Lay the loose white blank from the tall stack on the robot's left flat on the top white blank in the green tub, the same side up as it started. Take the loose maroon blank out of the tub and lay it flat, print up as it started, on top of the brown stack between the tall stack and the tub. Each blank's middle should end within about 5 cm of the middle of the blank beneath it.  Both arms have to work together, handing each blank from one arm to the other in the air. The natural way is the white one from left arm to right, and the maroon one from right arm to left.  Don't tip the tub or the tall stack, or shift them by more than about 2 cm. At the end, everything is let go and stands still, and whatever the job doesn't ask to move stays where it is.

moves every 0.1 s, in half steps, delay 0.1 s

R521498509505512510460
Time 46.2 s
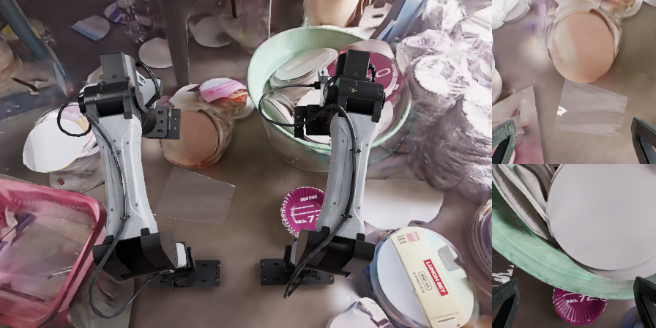C560 R542645361499589546600501501098 L443646360500589545600501498098

R541496517511524521460
R552494527516532531460
R546496529516532537469
R540494530519532541482
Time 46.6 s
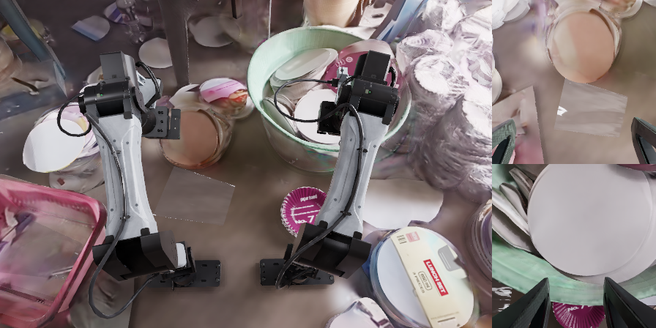C560 R552645363499586552598511485032 L443646360500589545600501498098

R540494530519534543500
R538492528521534545500
R538490530521534545500
R538490530521534545500
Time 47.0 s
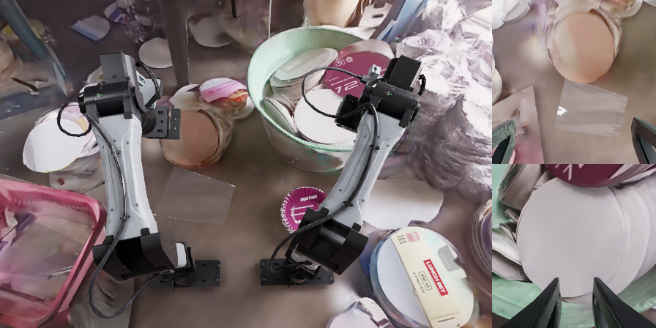C560 R560645367496580560592527470029 L443646360500589545600501498098

R540490530521536545500
R540492528519536545500
R540492528519536547500
R542492527519536547500
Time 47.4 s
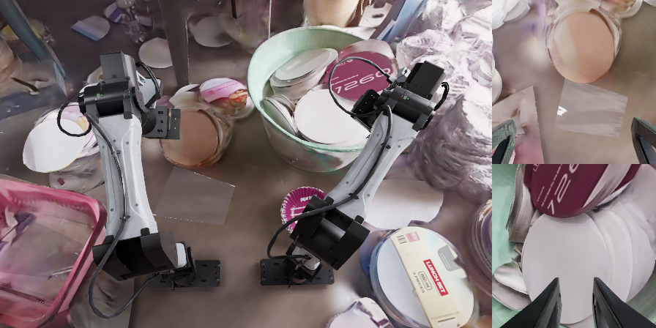C560 R570643372495571570576548456029 L443646360500589545600501498098

R544494527519536547500
R542496527519538547500
R542500529519538547500
R538508532519538547500
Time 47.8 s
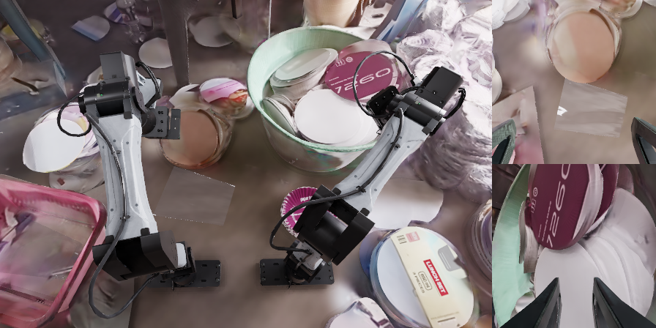C560 R579643377498562578556565449029 L443646360500589545600501498098

R536516532517538549500
R519516519510526539500
R511522517508522536500
R505522520510520527500
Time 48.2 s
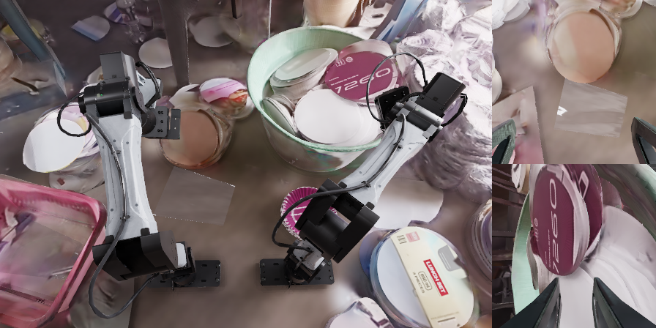C560 R584646382501556583536577447029 L443646360500589545600501498098

R501524520510518525500
R499518514505514522500
R495510512505512516500
R495506512505510512500
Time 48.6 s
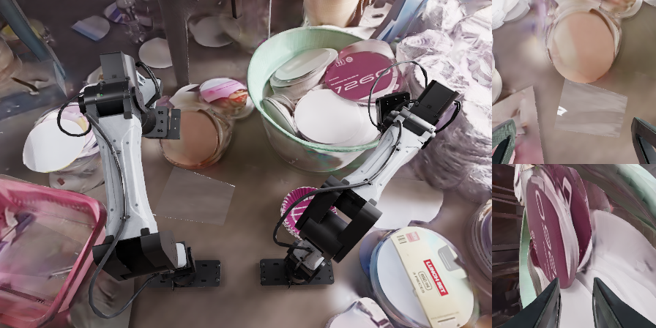C560 R586650384503553585524582448029 L443646360500589545600501498098

R495510512503508510500
R495506510504508508500
R495506512504508508500
R495508510502508508500
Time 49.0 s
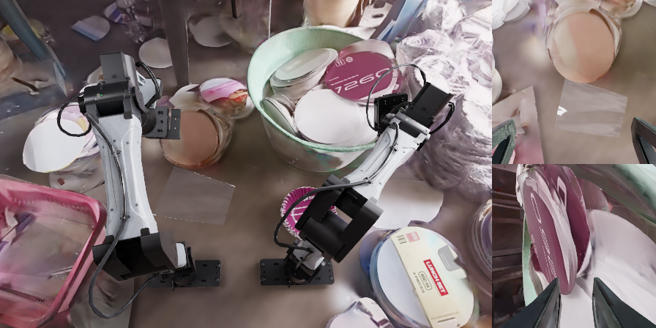C560 R586653386503552585519584449029 L443646360500589545600501498098

R497500508502506504500
R498496504
R498494504
R496494504
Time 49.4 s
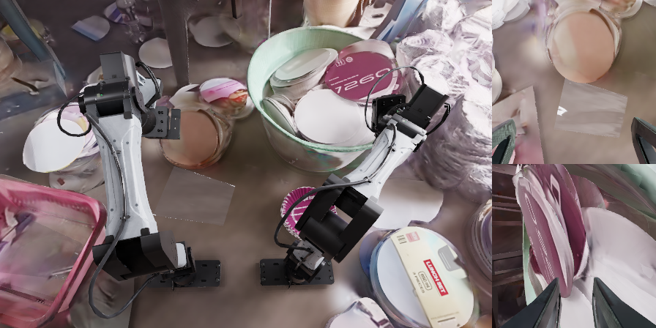C560 R585654386504552586516584448029 L443646360500589545600501498098

R496494504
R496494502
R496494502
R498494500
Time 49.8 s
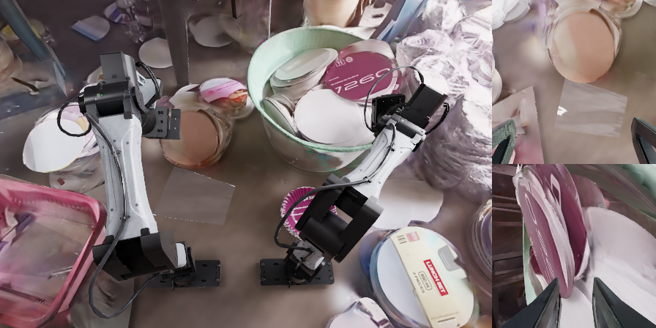C560 R585654387504552586516584448029 L443646360500589545600501498098

R498494500
R500494498
R498494498
R498494498
R498494498
R498494498
R500496500
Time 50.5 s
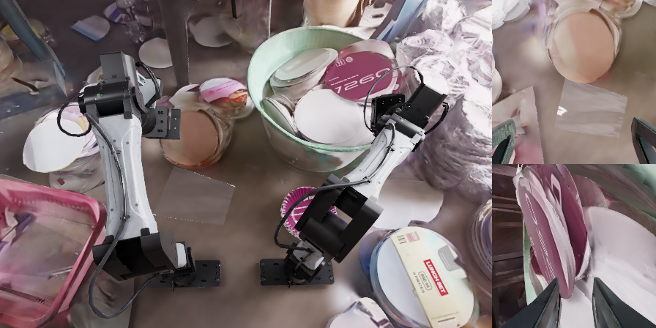C560 R585653387504551586516584449029 L443646360500589545600501498098

hold
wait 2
R507508512496502500500
R515518523494504500500
R516516535494504500500
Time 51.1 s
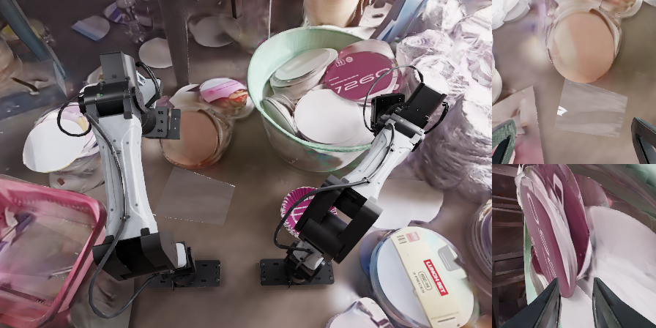C560 R585653387505551586516584449029 L443646360500589545600501498098

R519514543494504502500
R517500545
R515492543
R514496535
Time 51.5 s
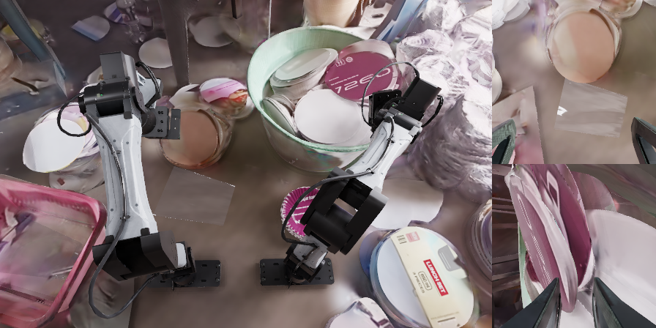C560 R585656392505554584515583446029 L443646360500589545600501498098

R514494531
R514494531
R514494529
R514494529
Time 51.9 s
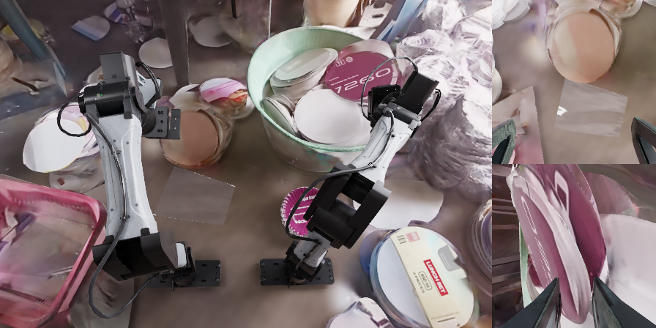C560 R585655396505554584515583446029 L443646360500589545600501498098

R512494529
R512494527
R511496521
R511498515
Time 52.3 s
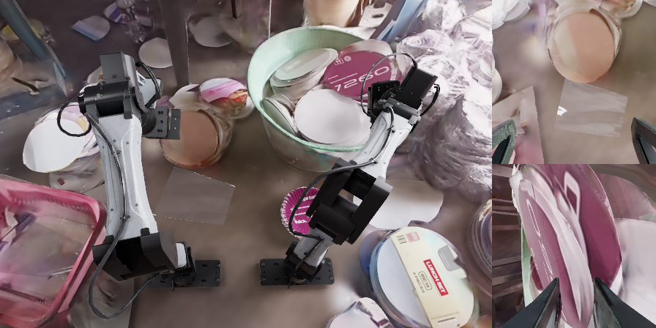C560 R586654398505554584515583446029 L443646360500589545600501498098

R511498513
R511498513
R509500509
R504502504
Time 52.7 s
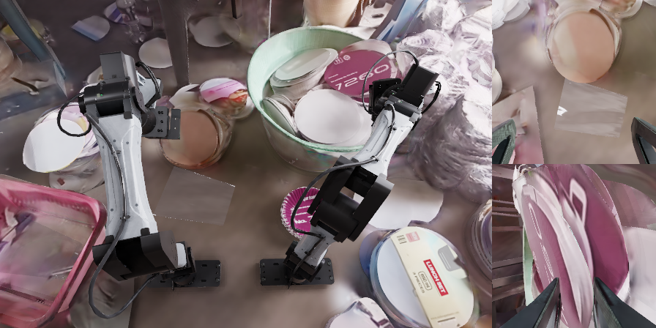C560 R587654399506554584515583446029 L443646360500589545600501498098

hold
hold
hold
hold
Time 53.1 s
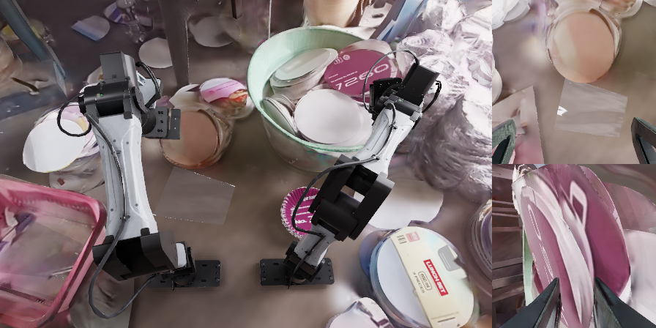C560 R587654400506554584514583446029 L443646360500589545600501498098

hold
R500494502512500499495 L510496503510510507495
R500486504522500499495 L523492509521520515495
R496490498526500500494 L530486506527528520494
R489496487526498504494 L534478500530532524494
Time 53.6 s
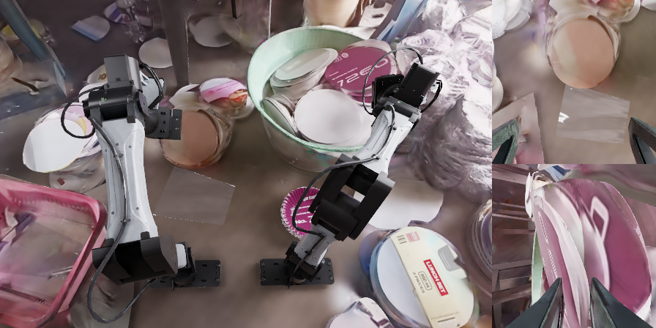C560 R589653403509545589517587454023 L446646363499585553599506492092

R485480485530498504494 L532478500532534526494
R483474483532496504494 L530484502530534528494
R487478481526496506494 L528486500530534528494
R489486479522496507494 L528486502530534528494
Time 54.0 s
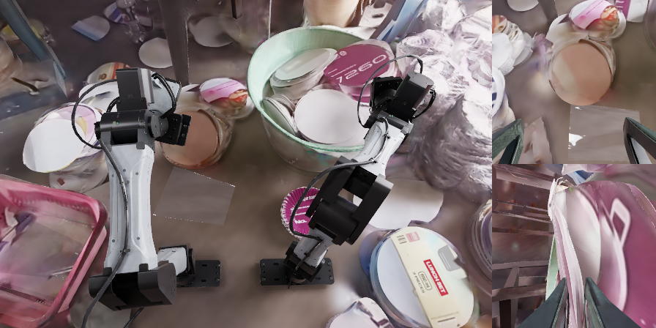C560 R589649404509528596519594471014 L451643364499574568595521478083

R489484477518496507495 L528486500530536528494
R486480473514496507495 L530488502528536528494
R486466467513496509495 L530488502528536528494
R488454461513496511495 L532488502530536530494
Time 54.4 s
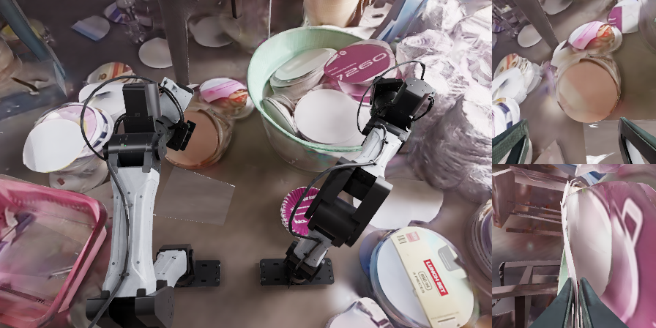C560 R588646403508519598517596479006 L454641366502561579587538468074

R481440451515494515495 L532488500530536528494
R475430445517492517500 L536488500528538526494
R473442454513492515500 L530492498519530521494
R449460457509486513507 L532494498517528517494
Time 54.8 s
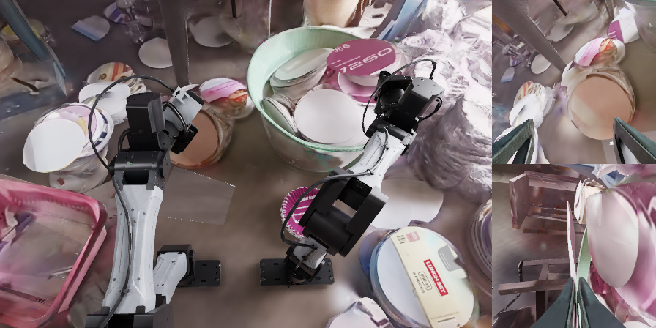C560 R587637399507513599511598487005 L457640367505550586577553464066

R429478460507482512500 L532492500519528517494
R413480457507478512500 L532490498521530517494
R401488460507476510500 L534490498521530517494
R394498467504474508500 L534490498521530519494
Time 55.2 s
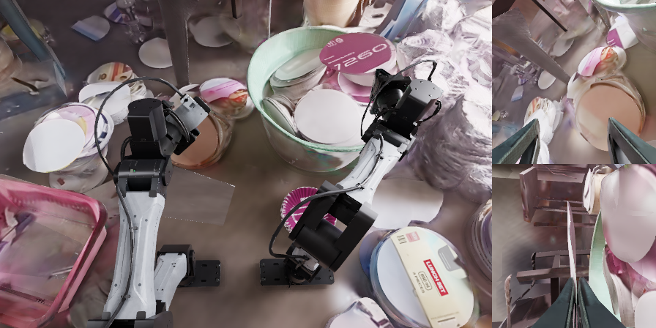C560 R579631394500509600507599491005 L459639368511542590568563462057

R392508471502474506500 L532490498521530519494
R424508477500480504500 L526492496515524513494
R424506475502482504500 L526492496515524513494
R418510471500480504500 L526490496519524513494
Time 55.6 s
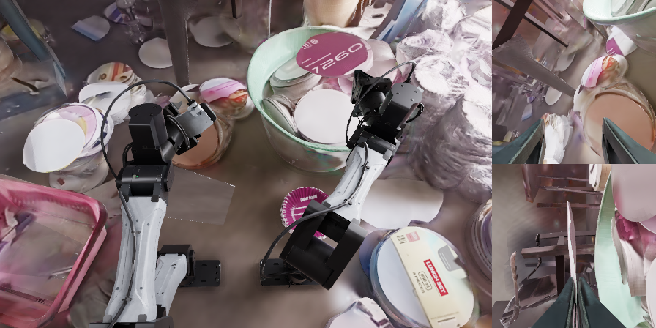C560 R566630391490507599505600494005 L463638369518535592558572461048

R402512468500476504500 L528490496521526515494
R428508474502482502500 L522492495515520513494
R428512474500482504500 L520492497515522513494
R420516473500482504500 L520490499519522515495
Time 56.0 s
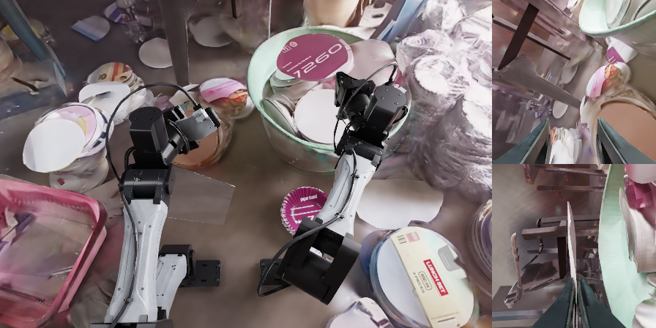C560 R553629389480505598504600495005 L466637369526528593548579463037

R406514470500478504500 L524490497521526515500
R434510474500484502500 L520494495515520511500
R438514474500486504500 L522492493517522513500
R428520474498484504500 L522490495519522515500
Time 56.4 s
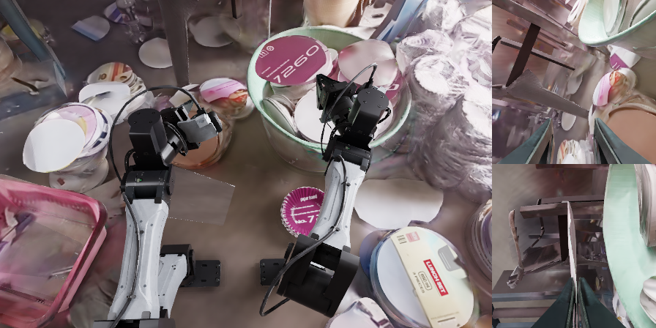C560 R541629386470504595503600497005 L468636370532522592541584465035

R412518471500482504500 L524490497521526517500
R442512476500490502500 L520492495515520513500
R446514477500490504500 L522496495515522513500
R442518478500490504500 L522496499517522513500
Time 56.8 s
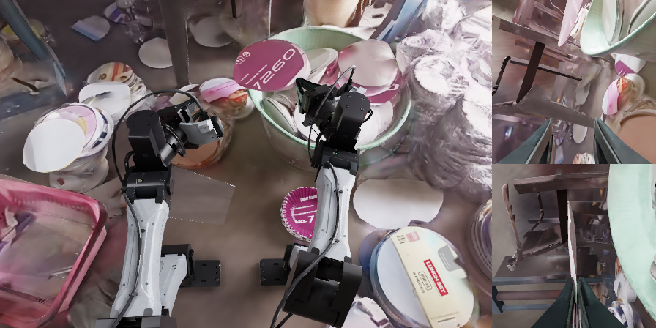C560 R528629384460503592502600498005 L471634370540515591531591471035

R432520476500488504500 L522498499517522513500
R444514477500490502500 L520502499513520511500
R473512484 L524498499517524515500
R491514489 L530494500525530520500
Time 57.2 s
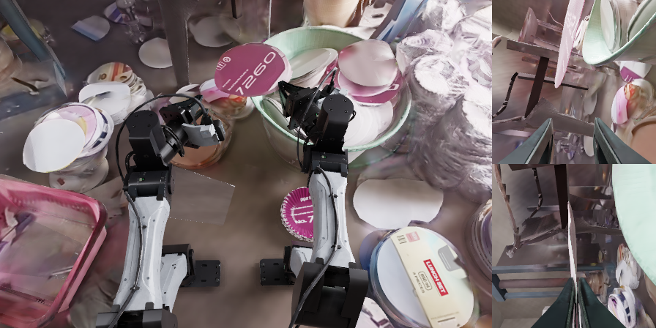C560 R519629382453502588501600498005 L473633371546511588524594476035

R499516490 L534494500527532522500
R499516490 L534500498523532523500
R499516490 L530500496519528519500
R499516490 L526498494519526517500
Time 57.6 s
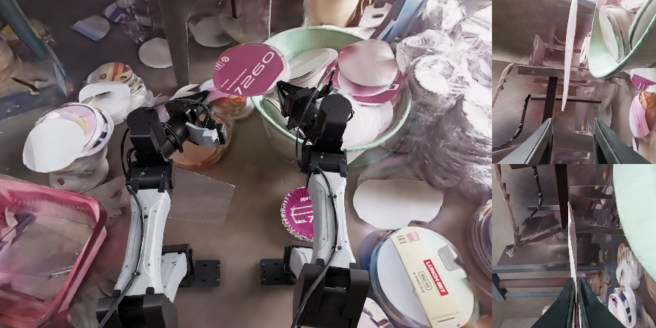C560 R518630381453502588501600498005 L478631373558504581510599487035

R500512492 L524496495519524515500
R500504494 L524496495517522515500
L522498497517520515500
L516494495515516511500
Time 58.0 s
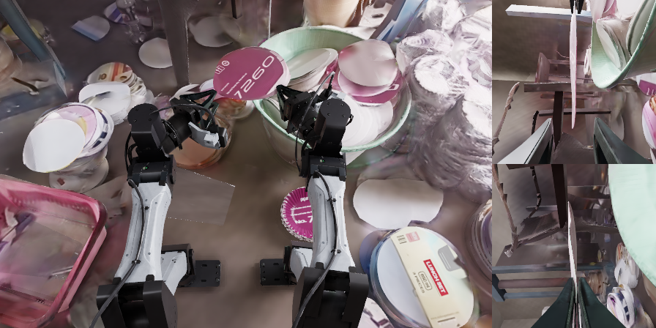C560 R518631380454502589501600498005 L480631373565502576502600495035

L512494493510512507500
L507492492506508504500
L506492494504506502500
L504492496
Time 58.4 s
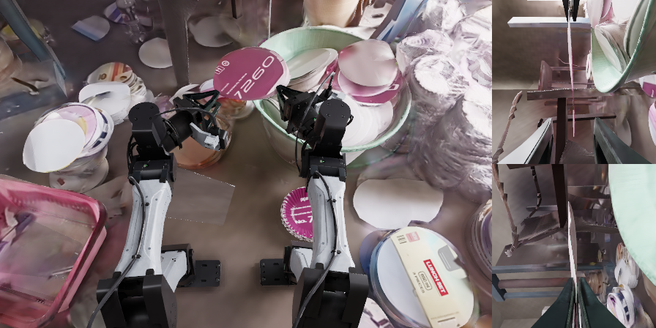C560 R518631380454502589501600498005 L482631373568502574500600498035

L504492496
L502492496
L502492498
L500492500
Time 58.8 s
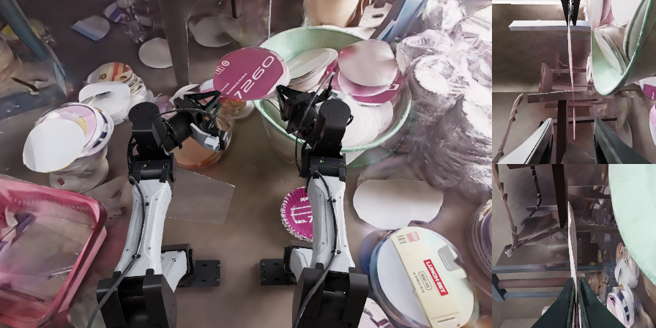C560 R518631380454502589501600498005 L482631372569502572500600498035

L498494500
L498494500
L498494500
L500494500
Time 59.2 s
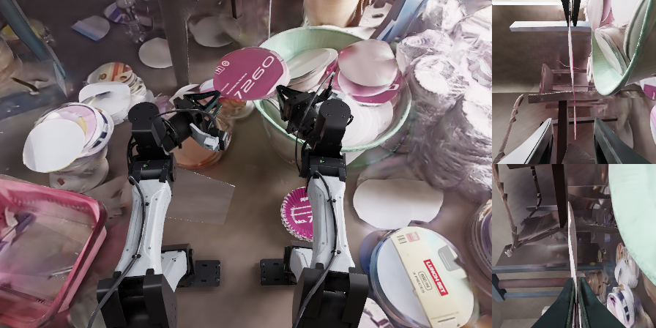C560 R518631380454502589501600498005 L482631372569501572499600498035

L500494500
L500494500
hold
hold
hold
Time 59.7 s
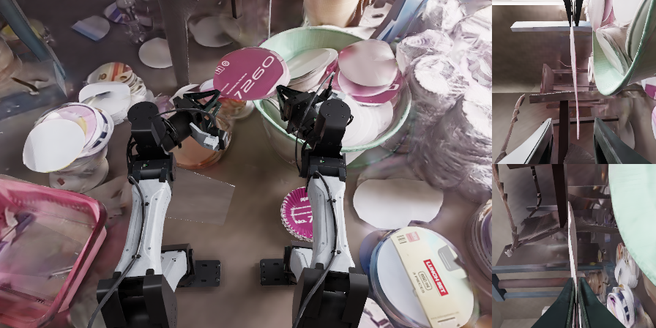C560 R518631380454502589501600498005 L482630372569501572499600499035

hold
L511502519502500498500
L518504535
L523510543500498496500
L518510533
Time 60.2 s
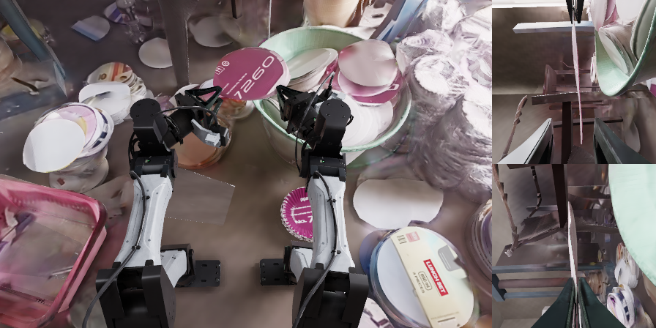C560 R518631380454502589501600498005 L483630376570499572499600502035

L516504527
L516502525
L517502523500498496500
L515502521
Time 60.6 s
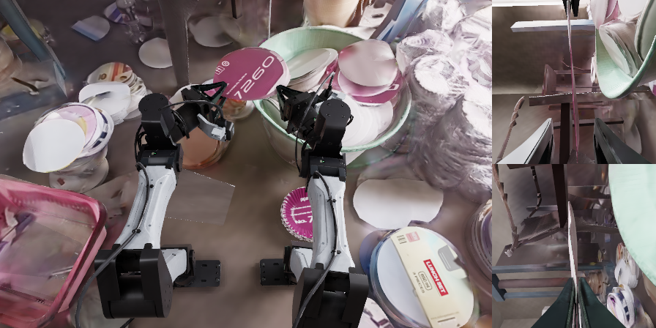C560 R518631380454502589501600498005 L486631380569499572500600502035

L513504517
L513502515498498496495
L515500515498498496495
L517500513498498496494
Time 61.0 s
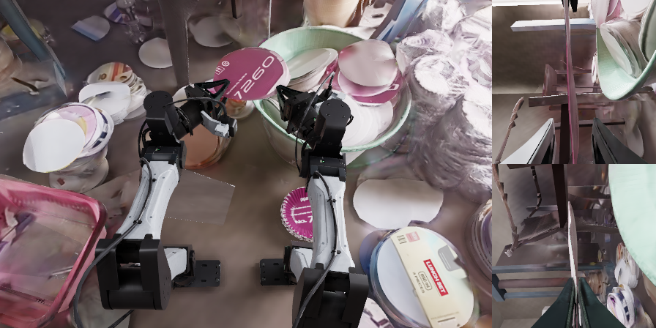C560 R518631380454502589501600498005 L487632383569498572500600503032

L513500509498498496494
L508500505498498496494
L506498504498498498494
L506500504498500498494
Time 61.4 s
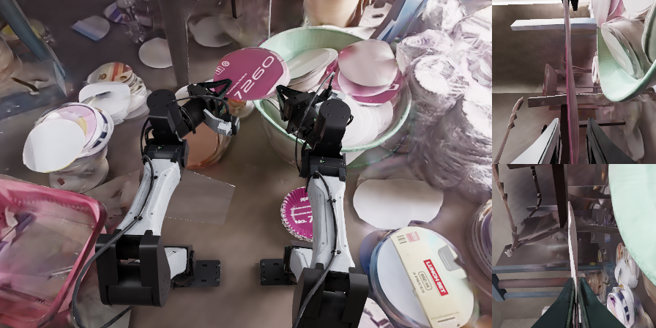C560 R518631380454502589501600498005 L488631384569498572501600503022

L506500504498500498494
L506504504496500498494
L504502502496500498494
L502500500498500498495
